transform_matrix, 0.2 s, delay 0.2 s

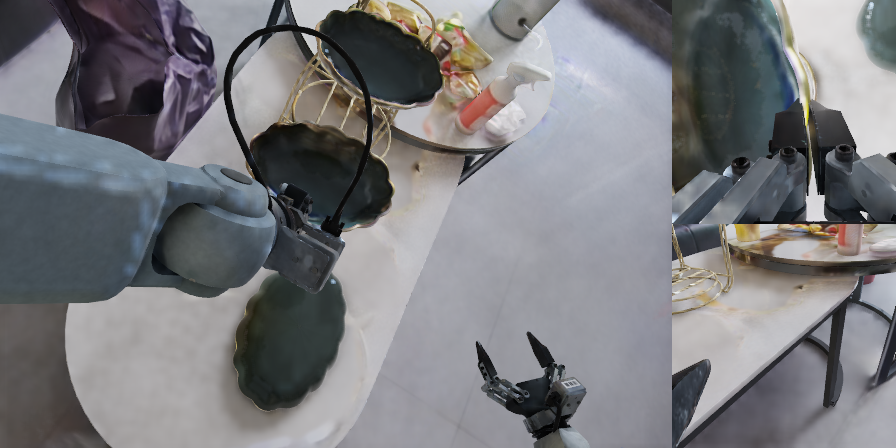R 420 -448 138, 88 37 -29, 39 -92 2, 101. L 463 -67 219, 51 -39 -77, -80 11 -59, 3. Camera 145 65 842, 45 -25 -86, 17 -92 35
right matrix: 0.257 0.389 0.885 0.420 0.131 -0.921 0.367 -0.448 0.958 0.021 -0.287 0.138; gripper: 0.101
left matrix: -0.320 -0.799 0.509 0.463 -0.912 0.114 -0.394 -0.067 0.256 -0.591 -0.765 0.219; gripper: 0.003

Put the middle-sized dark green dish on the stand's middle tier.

left matrix: -0.264 -0.842 0.471 0.553 -0.928 0.088 -0.363 -0.079 0.264 -0.533 -0.804 0.225; gripper: 0.000
